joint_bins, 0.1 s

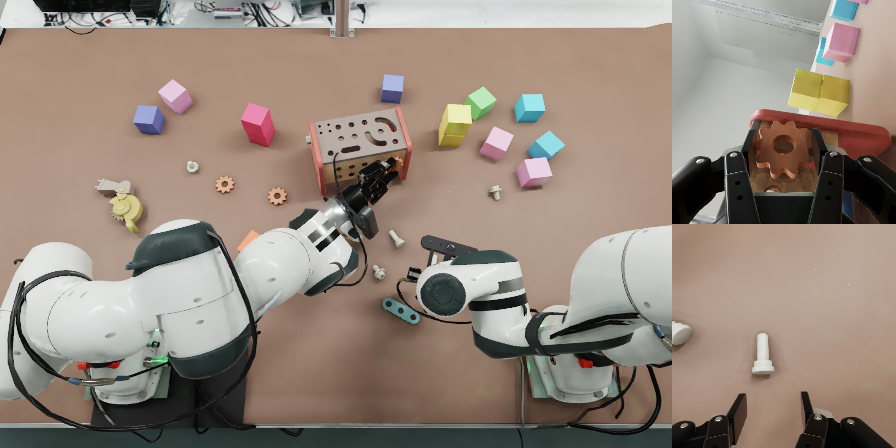R joints 19 -7 59 -160 -23 146 117, 127 -219 73, 28 -22 -93, -33 -94 12, 50. L joints -98 55 35 -114 153 112 -120, 411 -118 114, 64 -76 8, -12 -20 -97, 51. Camera -87 27 1040, 35 0 -94, 0 -100 0

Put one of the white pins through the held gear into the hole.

126 128 132 127 122 131 136 144 128 128 128 128 128 128 128 31
